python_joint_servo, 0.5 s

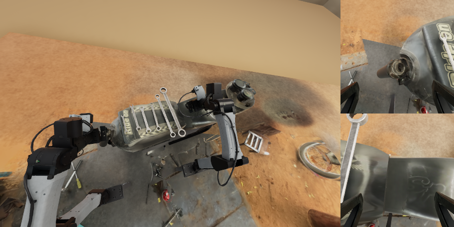R joints -5 88 108 -74 -9 -14, 365 -315 81, 59 10 -80, 21 -98 2, 97. L joints -16 77 96 -72 -7 -9, 307 242 74, 60 -5 -80, -8 -100 0, 97. Camera 58 -3 643, 41 -23 -88, -26 -96 13
right.servo_j([-0.082, 1.539, 1.883, -1.287, -0.156, -0.252])
right.gripper.move(0.097)
left.servo_j([-0.284, 1.337, 1.671, -1.265, -0.120, -0.163])
left.gripper.move(0.097)

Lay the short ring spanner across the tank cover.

right.servo_j([-0.104, 1.541, 1.867, -1.292, -0.239, -0.317])
right.gripper.move(0.098)
left.gripper.move(0.098)
